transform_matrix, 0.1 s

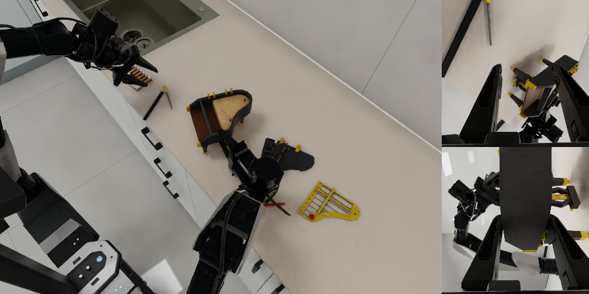R 431 -107 84, 32 95 1, 1 1 -100, 40. L 444 175 115, 55 -44 -71, 64 -32 70, 52. Camera 96 -385 750, 40 33 -85, 63 -77 -1
right matrix: 0.948 0.007 0.317 0.431 -0.317 0.010 0.948 -0.107 0.004 -1.000 0.011 0.084; gripper: 0.040
left matrix: 0.536 0.643 0.547 0.444 0.837 -0.322 -0.442 0.175 -0.108 0.695 -0.710 0.115; gripper: 0.052

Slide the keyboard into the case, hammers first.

right matrix: 0.950 -0.013 0.311 0.430 -0.311 0.002 0.950 -0.107 -0.013 -1.000 -0.002 0.077; gripper: 0.000
left matrix: 0.597 0.556 0.579 0.445 0.801 -0.445 -0.400 0.191 0.035 0.703 -0.711 0.111
